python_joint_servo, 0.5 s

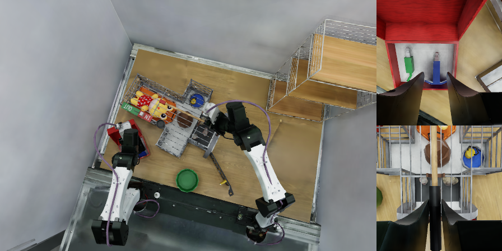R joints 36 118 121 -56 -29 -32, 375 38 218, 16 70 -69, 97 -23 -1, 18. L joints 8 60 40 -43 -14 -25, 213 366 78, 38 31 -87, 61 -79 -1, 36. Camera 172 93 1117, 19 4 -98, 23 -97 0
right.servo_j([0.620, 2.056, 2.114, -0.971, -0.503, -0.555])
right.gripper.move(0.018)
left.servo_j([0.145, 1.056, 0.700, -0.750, -0.251, -0.429])
left.gripper.move(0.036)

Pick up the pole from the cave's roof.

right.servo_j([0.621, 2.000, 1.871, -0.739, -0.504, -0.553])
right.gripper.move(0.000)
left.servo_j([0.159, 1.077, 0.592, -0.607, -0.222, -0.407])
